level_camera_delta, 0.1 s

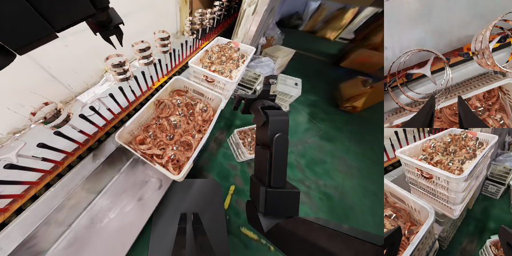R 246 318 339, -1 35 94, 100 -1 2, 99. L -294 224 507, -13 94 32, 78 -10 61, 23. Base. Camera 730, 4 87 49, 100 -4 0

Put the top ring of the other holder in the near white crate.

R500500500500500500500 L497499504501499500501 B500500500
